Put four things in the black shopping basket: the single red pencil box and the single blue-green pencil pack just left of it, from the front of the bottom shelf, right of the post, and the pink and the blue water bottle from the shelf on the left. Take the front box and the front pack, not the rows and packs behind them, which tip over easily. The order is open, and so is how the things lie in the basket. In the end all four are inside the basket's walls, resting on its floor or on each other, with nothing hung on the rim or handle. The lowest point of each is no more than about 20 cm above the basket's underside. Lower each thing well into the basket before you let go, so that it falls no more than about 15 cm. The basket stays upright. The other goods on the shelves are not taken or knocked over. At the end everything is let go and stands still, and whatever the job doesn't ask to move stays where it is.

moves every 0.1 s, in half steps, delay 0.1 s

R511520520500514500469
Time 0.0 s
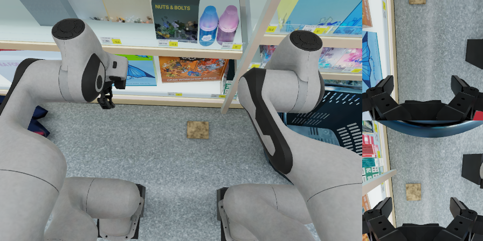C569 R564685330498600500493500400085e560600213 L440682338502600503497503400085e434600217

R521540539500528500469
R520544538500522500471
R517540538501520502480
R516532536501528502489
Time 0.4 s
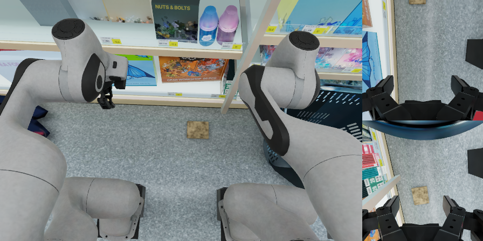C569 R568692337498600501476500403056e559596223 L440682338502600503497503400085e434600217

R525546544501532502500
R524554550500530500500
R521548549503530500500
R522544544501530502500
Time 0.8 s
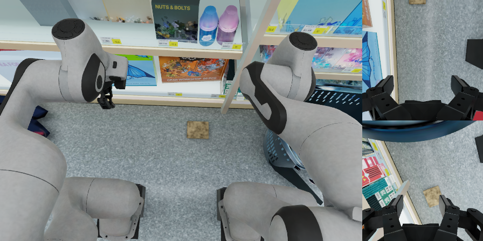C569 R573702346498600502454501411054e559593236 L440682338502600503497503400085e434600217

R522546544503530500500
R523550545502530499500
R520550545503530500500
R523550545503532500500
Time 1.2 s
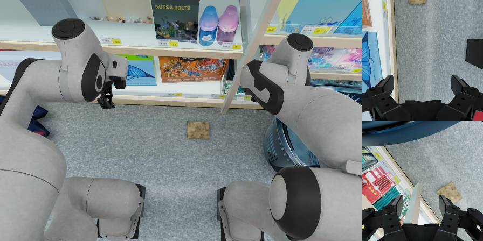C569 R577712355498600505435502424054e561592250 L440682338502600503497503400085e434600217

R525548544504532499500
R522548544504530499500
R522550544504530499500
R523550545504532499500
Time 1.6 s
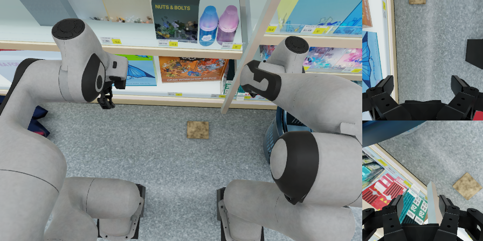C569 R582721363499600508421504439054e564593262 L440682338502600503497503400085e434600217

R520552545504532499500
R518552545504532499500
R515552544507534499500
R512550541509532498500
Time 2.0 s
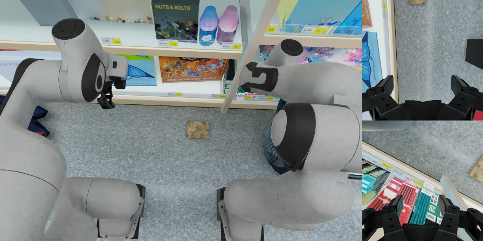C569 R585731372501599512408506460054e567597276 L440682338502600503497503400085e434600217

R506532526507518499500
R501526520506514501500
R501524520508518501500
R498532520508516501500
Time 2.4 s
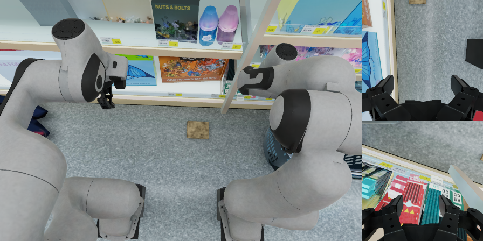C569 R587738377503599517403507476054e569600284 L440682338502600503497503400085e434600217

R497530515508512501500
R502512509506508501500
R503508508506506501500
R502514506506506501500
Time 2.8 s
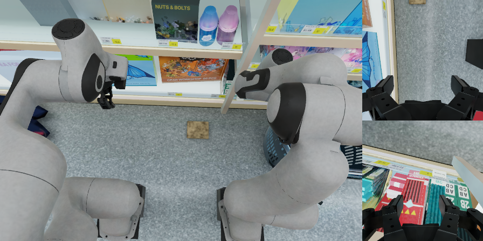C569 R586742380504597522402508484054e569603289 L440682338502600503497503400085e434600217

R503518508506506501500
R503516508506506501500
R505512509507506499500
R503512508507506499500
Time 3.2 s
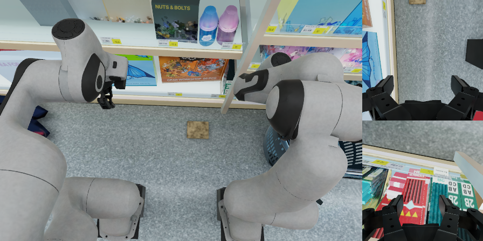C569 R587745382505597526401508488054e569604291 L440682338502600503497503400085e434600217

R501510502
R501504502
hold
hold
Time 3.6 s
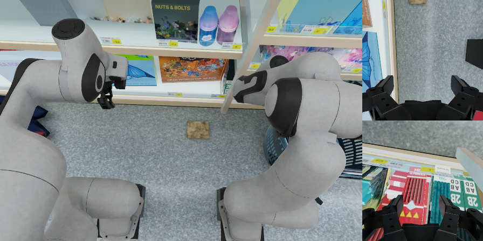C569 R587746382506596528401509491054e569605293 L440682338502600503497503400085e434600217

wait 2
R507504502500504497500
R515508506505508493500
R517516509509508493500
R518522506512506496500
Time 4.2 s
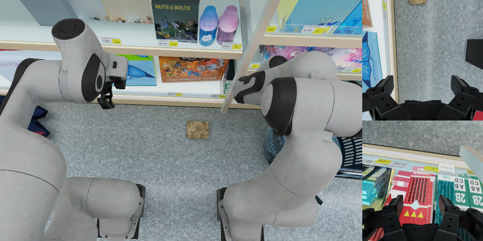C569 R589747383509595530401511494054e568606294 L440682338502600503497503400085e434600217

R517518502507502499500
R514512504506500501500
R503510510
R498514514
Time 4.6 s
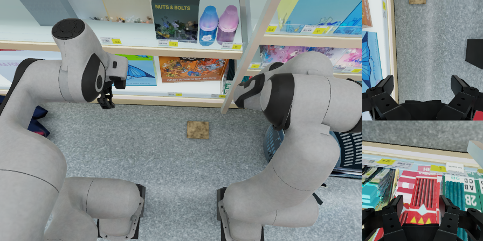C569 R592750384511593534401512497054e569608297 L440682338502600503497503400085e434600217

R497514512
R500510513
R499506508
R498504504
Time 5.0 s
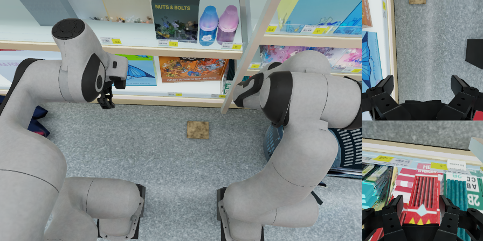C569 R592752386510593535401512497054e569610300 L440682338502600503497503400085e434600217

R498500501501500502460
R499498498501500502460
R499498498500500500460
R499498498500500500460
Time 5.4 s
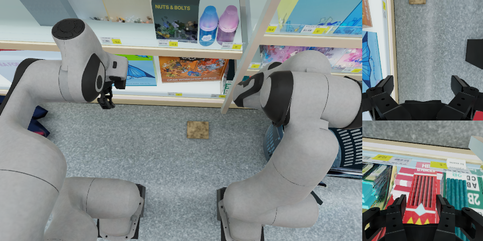C569 R592752386510593535401512497044e570611300 L440682338502600503497503400085e434600217

R497498500500500500460
R502498499500500500460
R497498492498506507490
R492498486494510512490
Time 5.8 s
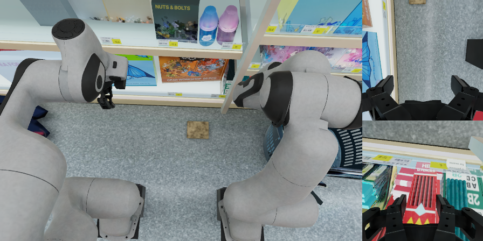C569 R592752386510593535401511498044e570610299 L440682338502600503497503400085e434600217

R490496487494508515490
R489496493494506512490
R500500500496496495490
R511500504497486480490
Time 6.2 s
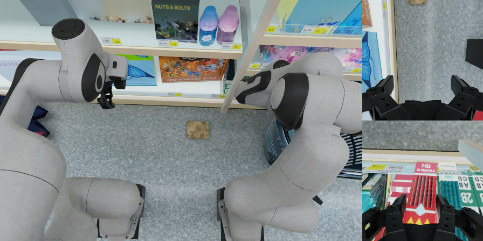C569 R591752384504595530400504502044e573609297 L440682338502600503497503400085e434600217

R515500503499484473490
R518504501499486473490
R528504496502488470490
R525502496504488469490
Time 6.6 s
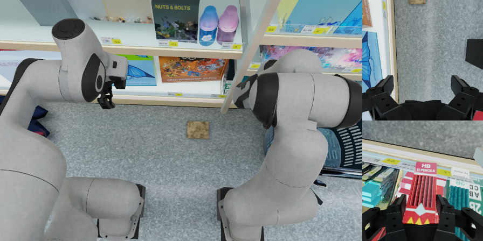C569 R594751384518594530403522490044e561610300 L440682338502600503497503400085e434600217

R521500494506490469490
R524500491506490469490
R525500493506490469490
R523502494505490471490
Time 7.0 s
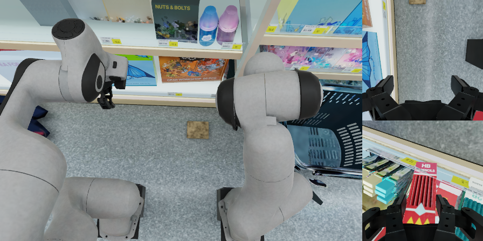C569 R599752382536586536412544483044e541618304 L440682338502600503497503400085e434600217

R523500500504488469490
R523500500501488469490
R514494499499488470490
R510492497500486472490
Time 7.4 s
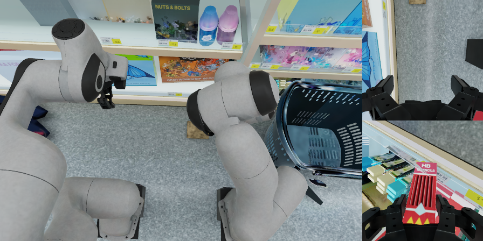C569 R603752381548578540423560476044e527628306 L440682338502600503497503400085e434600217

R508484497502486470490
R509484493502486470490
R504480492502486470490
R500478490502484473490
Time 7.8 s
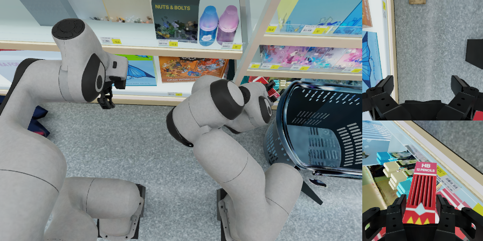C569 R604750380560566546442575468044e511641303 L440682338502600503497503400085e434600217

R501476489503488478490
R500480490502490483490
R499488496501494492490
R500494500
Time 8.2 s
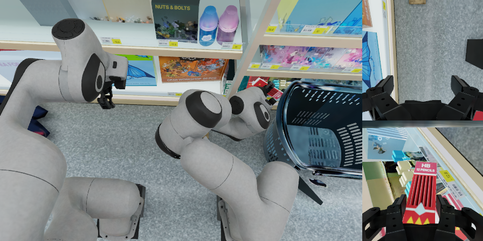C569 R604747378564558550454581465044e503649300 L440682338502600503497503400085e434600217

R502496503
R499496506
R498496504
hold
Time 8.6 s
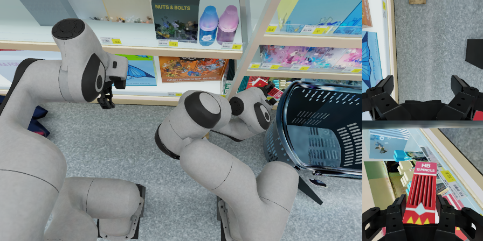C569 R605746378564558551454582465044e502649299 L440682338502600503497503400085e434600217

hold
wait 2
R484490492493504508490
R466480483487508516490
R451464477481508528490
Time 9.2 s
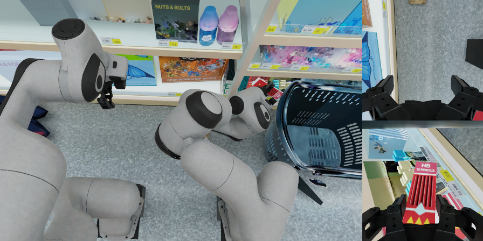C569 R603746377563561549451579463044e505644298 L440682338502600503497503400085e434600217

R450458476483504534490
R461458480489498537490
R466458486493496536490
R472460494497494538490
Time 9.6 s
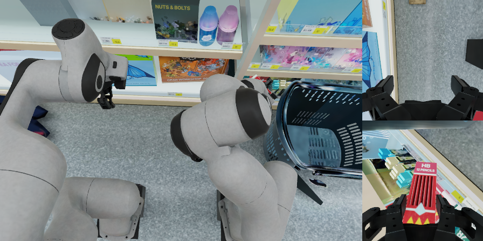C569 R592736373543580541431559457044e526612286 L440682338502600503497503400085e434600217

R477460500500494538490
R488454504507494538490
R494452502509494537490
R498436497513494536490
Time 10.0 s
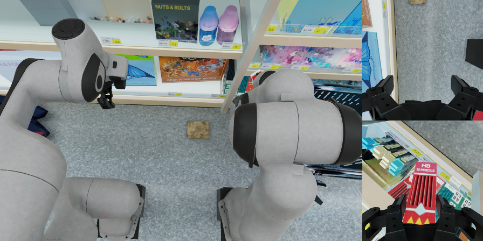C569 R589728373521587544421542456044e552598275 L440682338502600503497503400085e434600217

R506420495516494533490
R514400492513498526490
R515390490508500519490
R515384493501502514490
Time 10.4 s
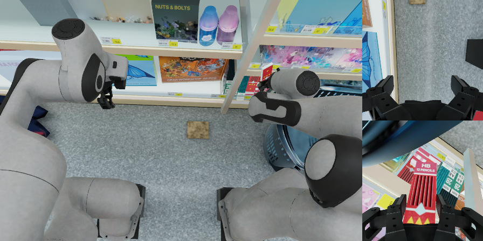C569 R591707372500584554413527458044e578594250 L440682338502600503497503400085e434600217

R520390489497502510490
R528392488490506503490
R530394484487508503490
R537416476483508501490
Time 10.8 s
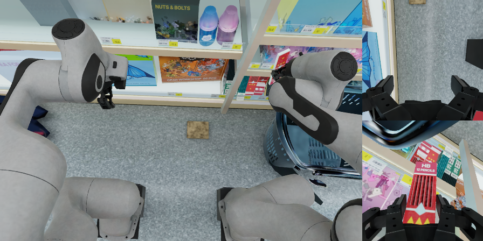C569 R596685369497587550411520459044e583597230 L440682338502600503497503400085e434600217

R539436472483508501490
R544468462477510500490
R549478459476512499490
R548486457476510499490
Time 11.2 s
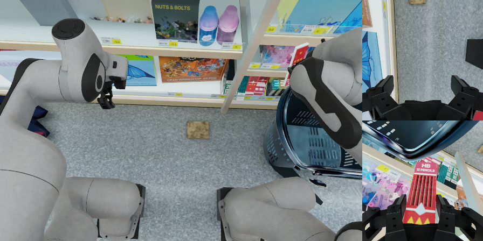C569 R605676361500593536408514463044e581598224 L440682338502600503497503400085e434600217

R546506461479510499490
R546526461477510500490
R545536464478508502490
R541540468480508503490
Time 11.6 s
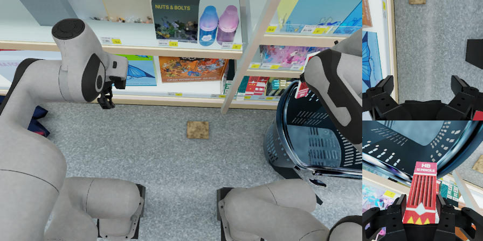C569 R614679353501597523406509467044e580597226 L440682338502600503497503400085e434600217

R535544470482508504490
R533550471484508505490
R532550472485508504490
R530552474485506504490
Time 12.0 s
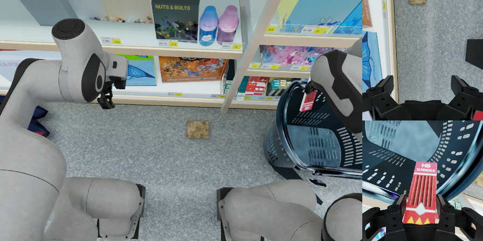C569 R621689346499600510404502472044e579595232 L440682338502600503497503400085e434600217

R527552476488506504490
R527556476489508506490
R527556476489508506490
R524556476488506504490
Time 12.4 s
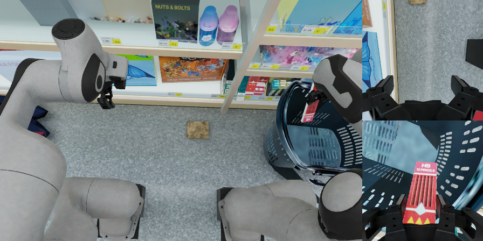C569 R628702338496600499403496478044e578594241 L440682338502600503497503400085e434600217

R524556479490506503490
R523558477492506503490
R523558477494506505490
R521560478492506503490
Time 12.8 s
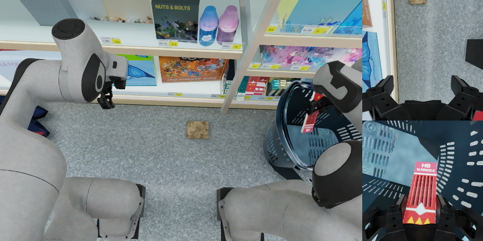C569 R633714332493599493402492482044e577593252 L440682338502600503497503400085e434600217

R521560481492506503490
R521560481494506502490
R521562481497506502490
R519562479498508501490
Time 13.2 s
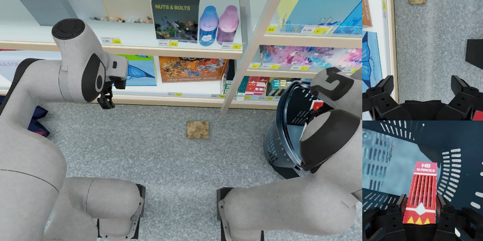C569 R636725328491599488402489486044e575594264 L440682338502600503497503400085e434600217

R519564482497508500490
R518564484
R516566488498506501490
R519566485501506502490
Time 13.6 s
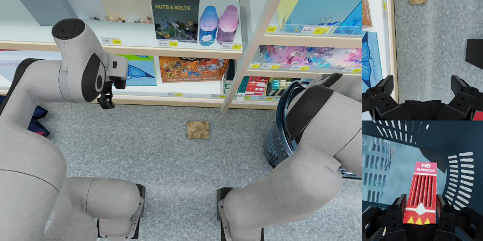C569 R639738323490599487401489491044e574599278 L440682338502600503497503400085e434600217

R520566487501506502490
R517562492503506500490
R515558493
R512540496503504500490
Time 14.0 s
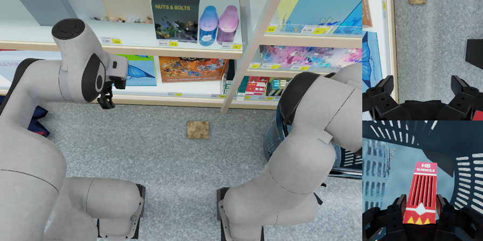C569 R643751319489599487401488495044e576605290 L440682338502600503497503400085e434600217

R509532498
R506528501
R508532497501502502490
R506528498
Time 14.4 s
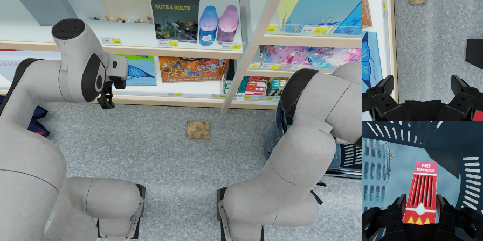C569 R644759318488599488401487497044e579609295 L440682338502600503497503400085e434600217

R506520501
R504516502503502500490
R503518500
R506518501
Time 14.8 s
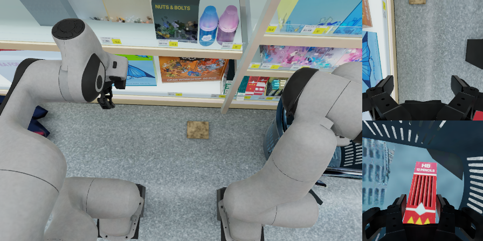C569 R645762317487599490401487497044e581611298 L440682338502600503497503400085e434600217

R506516501
R502512503500502500524
R500508503500502500524
R500506503500502500524
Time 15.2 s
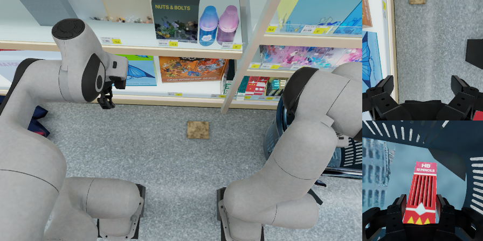C569 R646763317487599490401487498047e582613299 L440682338502600503497503400085e434600217

R501504502500502500518
R501504502500500500510
R501504502
R500504503
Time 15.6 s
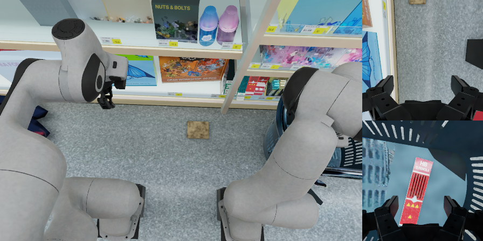C569 R646764317487599490401487498068e582613299 L440682338502600503497503400085e434600217

hold
hold
hold
R495480509508500501500
R488460520517500502500
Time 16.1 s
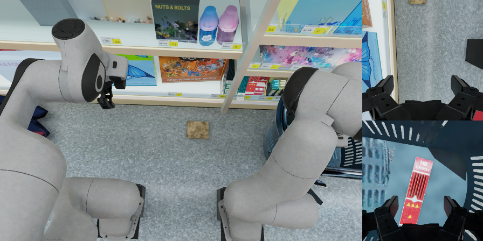C569 R646764317487599490401487498068e582612298 L440682338502600503497503400085e434600217

R478428533528500503500
R470412536534500504500
R467402542537500504500
R465400543535500503500
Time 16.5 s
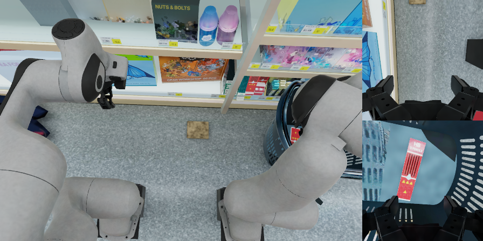C569 R641746326485598514401485495068e580601280 L440682338502600503497503400085e434600217

R465402543532500502494
R464404544531500501494
R462404545526500497500
R459404545522502495500
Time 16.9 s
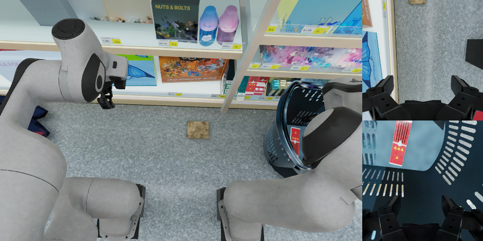C569 R636728335485593533401486492061e576594260 L440682338502600503497503400085e434600217

R456408545515502493500
R455410543512502493500
R460428537505504491500
R462442533503504490500
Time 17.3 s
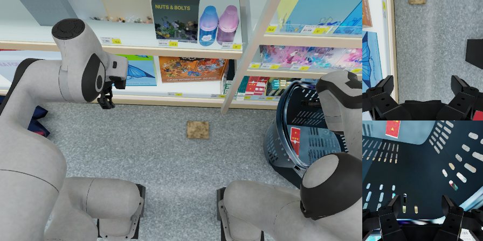C569 R627708345490589544401492493061e570592243 L440682338502600503497503400085e434600217

R459462532498504488500
R453466537498504488500
R455470536497504490500
R455484536495504491500
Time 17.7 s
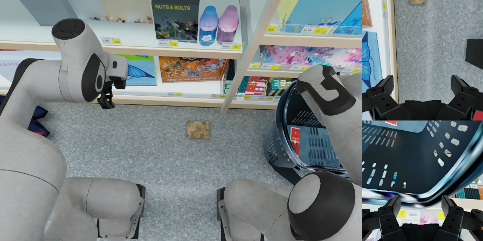C569 R617699354499589545400501496061e565592239 L440682338502600503497503400085e434600217

R453496540494506489500
R451502544493506488500
R452512543491504489500
R458520541491504492500
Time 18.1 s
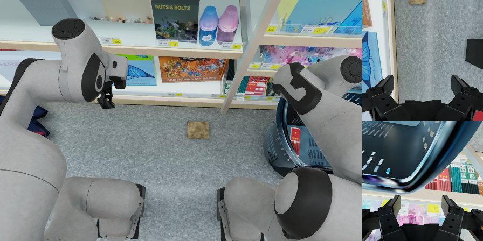C569 R607698363507591541400508498061e561592244 L440682338502600503497503400085e434600217

R458524541492504493500
R460538537492504493500
R466548527490506497500
R470554524490506497500
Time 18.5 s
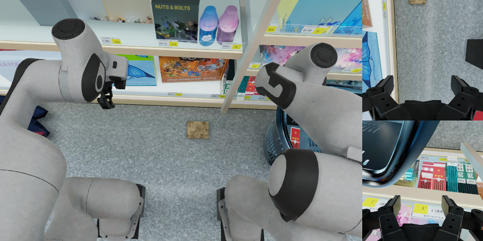C569 R599705369511593536401511501061e561592252 L440682338502600503497503400085e434600217

R473556524490504500500
R478558520491504502500
R481560515492504503500
R481562518494502505500
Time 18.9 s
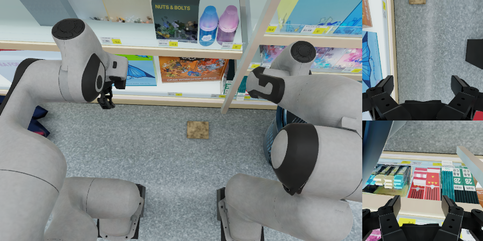C569 R594717374510595529401510503061e565593264 L440682338502600503497503400085e434600217

R479562519495502507500
R482560522495502507500
R480560523499500508500
R480558523502498509500
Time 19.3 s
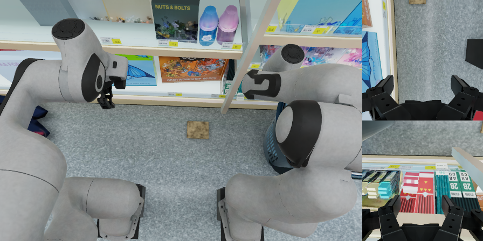C569 R589730377506597525400505504061e570597276 L440682338502600503497503400085e434600217

R482552522503498508500
R488536514502498506500
R489524512504498505500
R489522509507496505500
